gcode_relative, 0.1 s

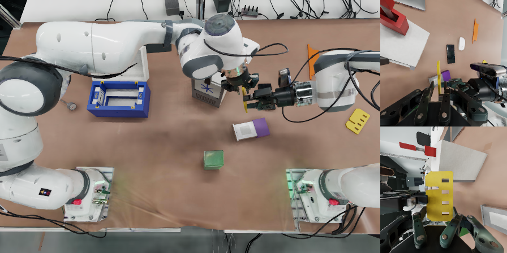R 315 -179 227, 0 92 -38, -1 -38 -92, 72. L 352 -164 263, 0 -38 -93, -1 -93 38, 27. Camera -16 32 933, 31 2 -95, 0 -100 -2

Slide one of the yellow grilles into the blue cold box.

T1 G91 G1 X0.0 Y0.0 Z0.0 A0.0 B0.0 C0.0 S31.4
T2 G91 G1 X0.0 Y0.0 Z0.0 A0.0 B0.0 C0.0 S27.9
